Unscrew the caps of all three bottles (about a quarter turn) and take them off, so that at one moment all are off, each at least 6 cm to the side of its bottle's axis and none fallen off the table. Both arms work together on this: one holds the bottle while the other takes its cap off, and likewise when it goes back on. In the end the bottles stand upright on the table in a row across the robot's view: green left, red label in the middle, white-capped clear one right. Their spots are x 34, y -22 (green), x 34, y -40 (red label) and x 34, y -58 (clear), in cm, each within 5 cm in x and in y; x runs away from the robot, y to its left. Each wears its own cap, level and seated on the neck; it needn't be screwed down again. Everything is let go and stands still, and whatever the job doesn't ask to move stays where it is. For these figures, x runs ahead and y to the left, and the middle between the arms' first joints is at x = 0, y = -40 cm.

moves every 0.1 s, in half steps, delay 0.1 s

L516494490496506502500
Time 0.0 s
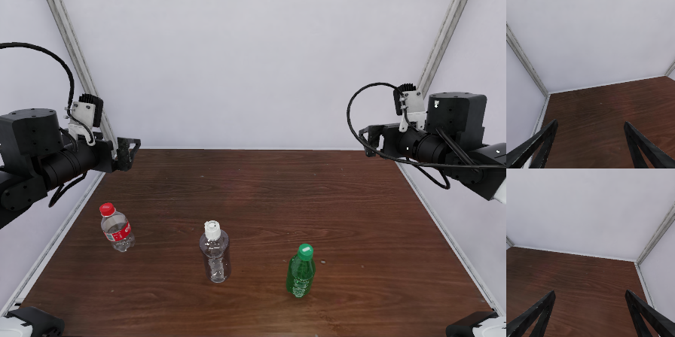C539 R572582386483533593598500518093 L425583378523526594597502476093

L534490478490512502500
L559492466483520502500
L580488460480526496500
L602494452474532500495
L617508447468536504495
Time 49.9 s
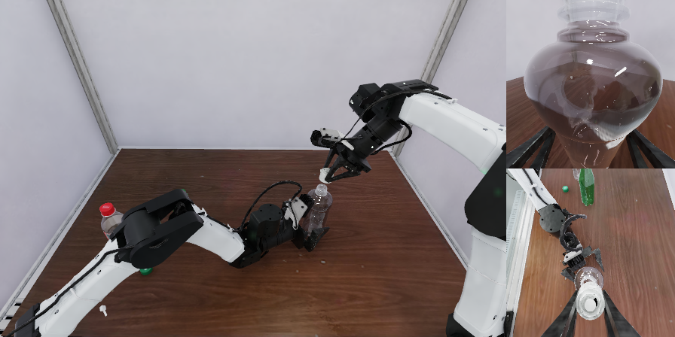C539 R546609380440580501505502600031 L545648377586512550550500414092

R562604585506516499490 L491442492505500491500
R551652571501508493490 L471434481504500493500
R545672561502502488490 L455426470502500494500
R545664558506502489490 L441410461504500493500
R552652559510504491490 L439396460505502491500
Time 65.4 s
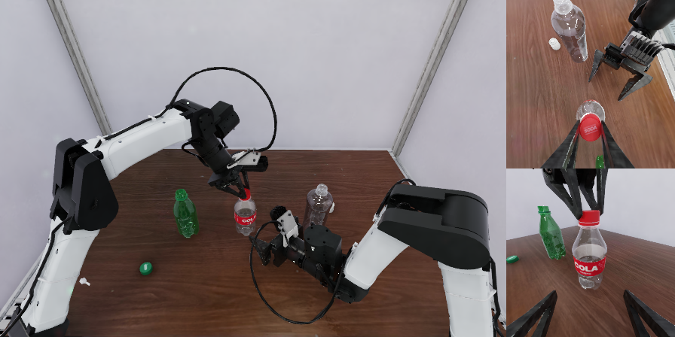C539 R505644364432517571572499570089 L495623375554583486475500403029

R498492499 L500498490
R498492499 L500498490
R498492499 L500498490
R498492499 L500498490
R498492499 L499498492
R498492499 L498498493
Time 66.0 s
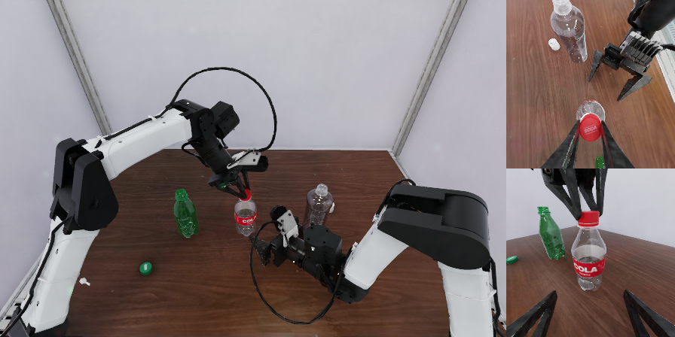C539 R505643364432517571572499570089 L495623374554583485475499403029

R500492500 L497498495
R500494500 L497498495
R500494500 L497498495
R500494500 L497498495
R500496500 L497498495
R500496500 L497498495
R500496500 L498498496
R500496500 L497498497
L497498497
L497498497
L497498497
L497498497
R493490512502500504500 L498498499
R485484524505500507500 L500500500
R471490538506500508500
R457498552508500509500
R447512560506500508500
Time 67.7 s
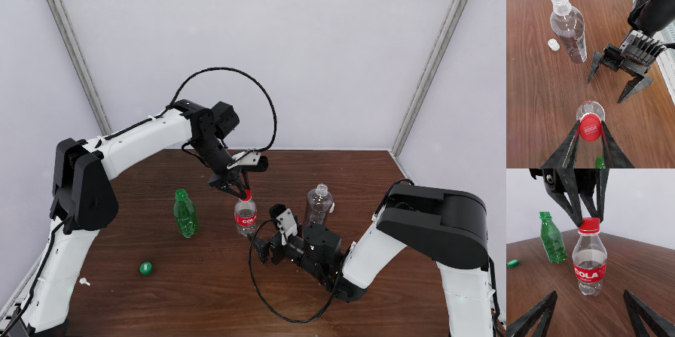C539 R502642367431513571572500570089 L495623374555582485475499403029

R449524564506500505500
R456520557506500505500
R459514552508500506500
R472508539506500505500
R480504533506500502500
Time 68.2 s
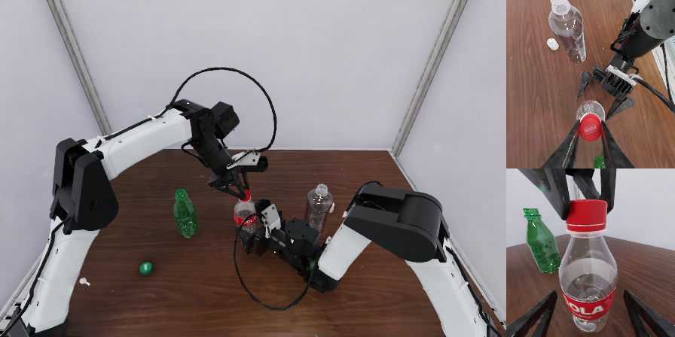C539 R493646375431509572572501569089 L495623373554583483475497403029

R486502520 L503500505
R487498513504498501500 L505500507
R494510508503498497500 L504500508
R500520503499498494500 L505500509
R502520504 L505500509
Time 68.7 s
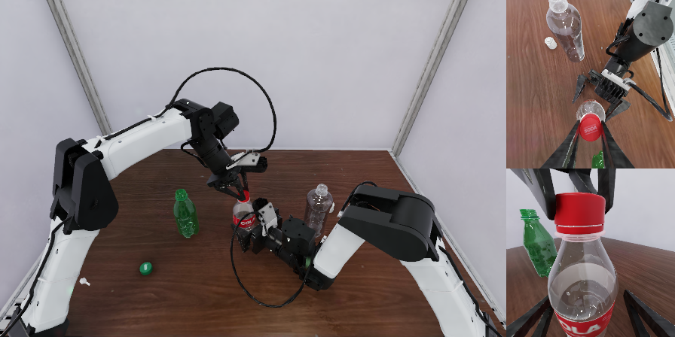C539 R493646376431508572572501569089 L494623373553583483475496403029

R501520506 L506500508
R502520507 L505500507
R502520507 L505500507
R502520507 L504500508
R502520507 L504500508
R501520506 L505500507
R500518503 L505500507
R501512506 L505500507
R501504506 L504500508
R501502506 L505500507
R501504506 L504500508
R501504506 L505500507
R501504506 L504500508
R501502506 L505500507
R501502506 L504500508
R501502506 L505500507
R501502506 L504500508
R501502506 L505500507
R502500504500500500460 L504500508
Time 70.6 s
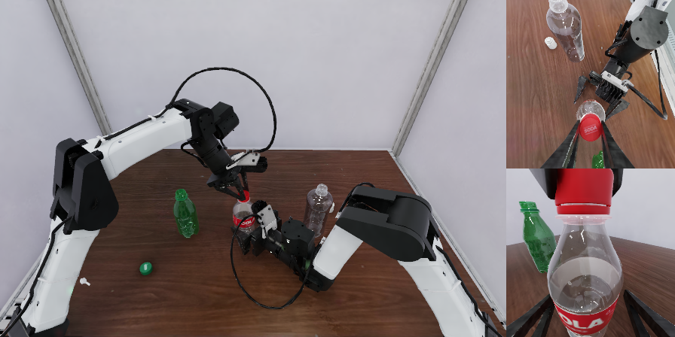C539 R492648375430509571571500570089 L494623373553583483475496403029

R503498503500500500460 L505500507
R502498501500500500460 L505500507
R505498504500502500460 L503502505
R505498504500504500460 L503502505
R505498504500504500460 L503502505
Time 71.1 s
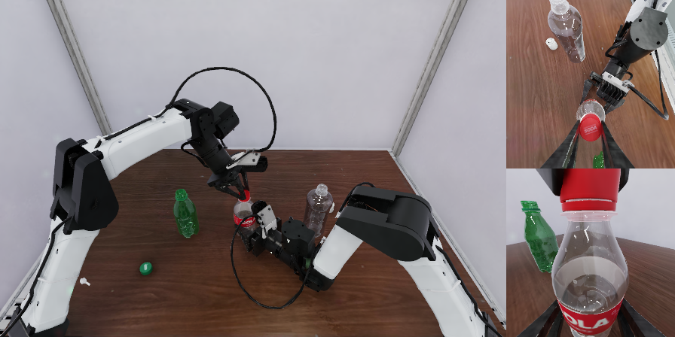C539 R492648375429510570570500571060 L495623373554583484475497403029

R505498504 L504490501506488502490
R505498504 L505480497509474505490
R503498503 L506480499509452502490
R503496503 L504478501509434502490
R506496505 L506478505507414498490
R508498509500508500490 L507476511507402495490
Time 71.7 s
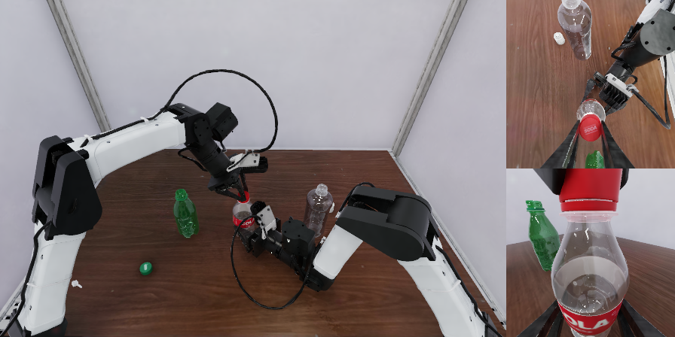C539 R491648374427509568568500573060 L494623372554584497495499400029

R509500510500508500490 L507476514505392491490
R509498510500510500490 L506476515503388490490
R509500510498510499490 L504474517505386488490
R509500510497510500490 L503474515506386487490
R509500510499508502490 L498476512505388491490
